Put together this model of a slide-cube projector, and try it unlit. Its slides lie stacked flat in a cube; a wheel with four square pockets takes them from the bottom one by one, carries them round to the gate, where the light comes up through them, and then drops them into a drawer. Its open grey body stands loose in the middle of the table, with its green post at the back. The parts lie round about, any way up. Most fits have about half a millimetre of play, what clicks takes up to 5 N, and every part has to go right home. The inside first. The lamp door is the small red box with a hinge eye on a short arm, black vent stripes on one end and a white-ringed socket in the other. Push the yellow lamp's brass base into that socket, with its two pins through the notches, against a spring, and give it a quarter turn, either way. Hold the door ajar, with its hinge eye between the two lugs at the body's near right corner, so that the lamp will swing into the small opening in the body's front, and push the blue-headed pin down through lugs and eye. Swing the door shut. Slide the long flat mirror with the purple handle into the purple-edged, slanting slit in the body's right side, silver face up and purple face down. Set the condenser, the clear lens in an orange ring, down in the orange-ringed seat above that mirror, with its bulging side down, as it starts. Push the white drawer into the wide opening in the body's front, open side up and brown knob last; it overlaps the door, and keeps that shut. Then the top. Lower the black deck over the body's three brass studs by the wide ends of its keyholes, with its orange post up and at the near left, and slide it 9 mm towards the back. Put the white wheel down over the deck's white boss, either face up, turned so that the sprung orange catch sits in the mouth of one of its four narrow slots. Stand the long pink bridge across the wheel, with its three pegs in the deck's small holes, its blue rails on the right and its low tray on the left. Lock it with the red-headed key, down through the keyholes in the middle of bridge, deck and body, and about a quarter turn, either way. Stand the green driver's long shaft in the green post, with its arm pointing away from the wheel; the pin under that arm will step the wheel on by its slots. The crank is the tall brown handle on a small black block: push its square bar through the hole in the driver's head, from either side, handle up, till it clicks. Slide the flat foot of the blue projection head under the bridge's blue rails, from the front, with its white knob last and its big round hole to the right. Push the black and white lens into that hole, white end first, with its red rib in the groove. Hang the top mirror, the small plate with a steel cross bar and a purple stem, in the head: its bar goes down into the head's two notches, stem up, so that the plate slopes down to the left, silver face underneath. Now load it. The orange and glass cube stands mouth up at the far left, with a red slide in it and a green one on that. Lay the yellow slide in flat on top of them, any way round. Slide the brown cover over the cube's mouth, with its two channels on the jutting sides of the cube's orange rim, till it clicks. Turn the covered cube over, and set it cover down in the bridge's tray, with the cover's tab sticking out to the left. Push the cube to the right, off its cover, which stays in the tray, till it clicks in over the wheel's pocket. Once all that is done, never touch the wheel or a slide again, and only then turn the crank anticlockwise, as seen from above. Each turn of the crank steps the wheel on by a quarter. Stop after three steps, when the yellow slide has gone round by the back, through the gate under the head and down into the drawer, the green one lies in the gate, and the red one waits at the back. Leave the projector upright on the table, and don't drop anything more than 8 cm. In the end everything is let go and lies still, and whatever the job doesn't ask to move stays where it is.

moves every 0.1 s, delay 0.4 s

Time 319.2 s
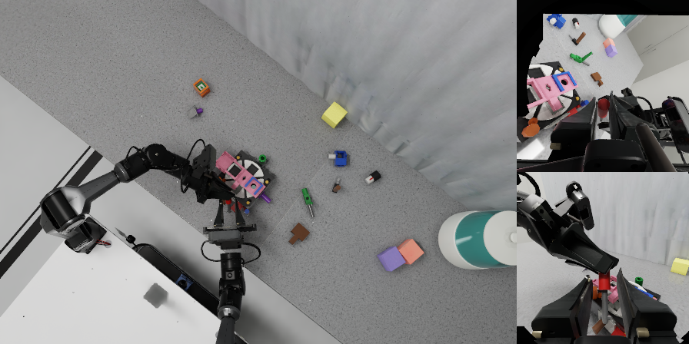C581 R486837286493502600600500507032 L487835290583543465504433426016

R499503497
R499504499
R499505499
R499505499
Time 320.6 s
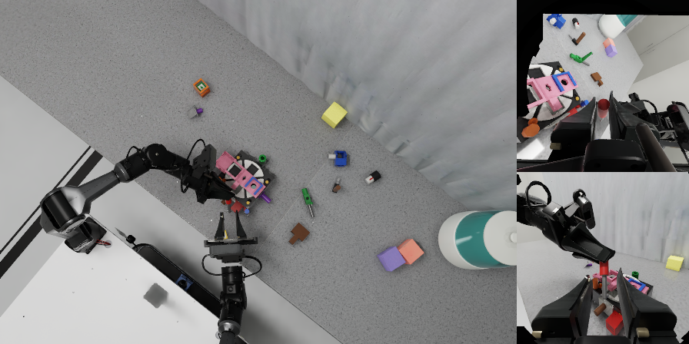C581 R486838279493503600600500507032 L488834290583543465504433426016

R535519478471513490500 L500512519519484532490
R535529474465508497500 L502508524526475525490
R534533473464505502500 L505503528531471518490
R520525480474500504500 L506499523524478509490
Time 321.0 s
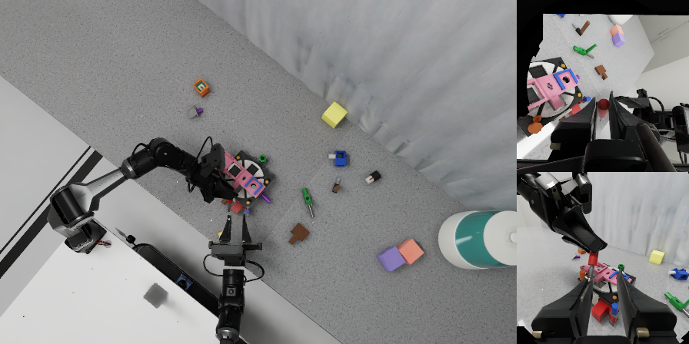C581 R494839275508517598599488494032 L489835290568565465516440421016

R513525482479496508500 L509495526526477502490
R511528484481494513500 L511494529530475499490
R508526487484493515500 L515492535535469495490
R502523490488491515500 L519489537538468491490
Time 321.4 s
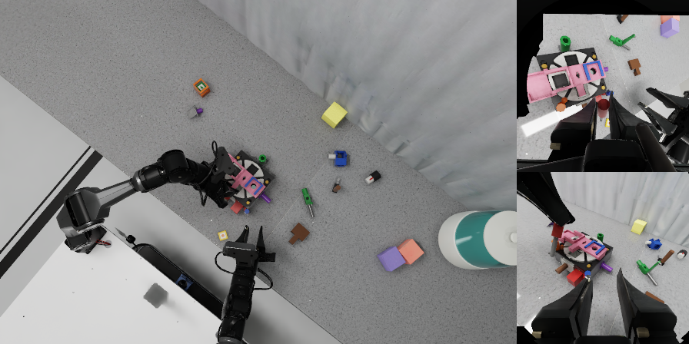C581 R506849267518549585598484489032 L489838294550586498548470418016

R493514494493492512500 L521485534537471486490
R488508498496493509500 L523480530536476483490
R485505500498494507500 L520483523530486485490
R485505500498495506500 L518489519525494487490
